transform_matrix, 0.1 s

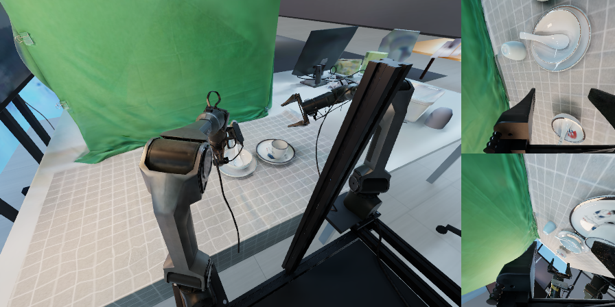R 422 -292 170, 50 69 -52, -75 5 -66, 98. L 343 93 142, 41 -12 -91, -90 13 -42, 98. Camera -189 281 602, 70 -32 -64, -42 -91 0
right matrix: 0.428 -0.753 0.499 0.422 -0.720 0.050 0.692 -0.292 -0.546 -0.656 -0.521 0.170; gripper: 0.098
left matrix: -0.168 -0.897 0.408 0.343 -0.984 0.130 -0.117 0.093 0.052 -0.421 -0.905 0.142; gripper: 0.098

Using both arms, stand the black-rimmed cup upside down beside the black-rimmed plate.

right matrix: 0.264 -0.804 0.533 0.444 -0.697 0.224 0.682 -0.291 -0.667 -0.551 -0.501 0.169; gripper: 0.099
left matrix: -0.062 -0.932 0.358 0.338 -0.950 -0.056 -0.308 0.003 0.307 -0.359 -0.881 0.141
